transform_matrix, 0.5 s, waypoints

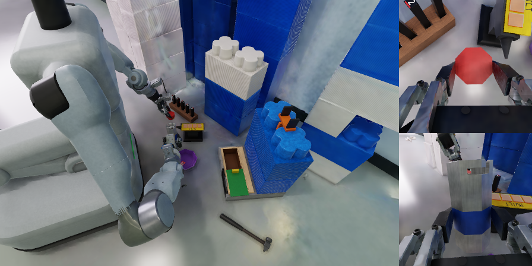R 252 33 160, 24 91 -33, 97 -22 11, 52. L 283 209 140, 42 -18 -89, -20 -97 10, 51. Camera 160 -642 1022, 21 58 -79, 94 -35 0
right matrix: -0.029 0.970 0.243 0.252 0.344 -0.219 0.913 0.033 0.939 0.111 -0.327 0.160; gripper: 0.052
left matrix: 0.883 -0.200 0.425 0.283 -0.136 -0.975 -0.177 0.209 0.450 0.099 -0.888 0.140; gripper: 0.051

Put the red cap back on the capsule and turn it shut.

right matrix: -0.030 0.970 0.243 0.253 0.344 -0.218 0.913 0.033 0.938 0.111 -0.327 0.161; gripper: 0.012
left matrix: 0.871 -0.237 0.432 0.215 -0.043 -0.910 -0.413 0.099 0.490 0.341 -0.802 0.248; gripper: 0.008
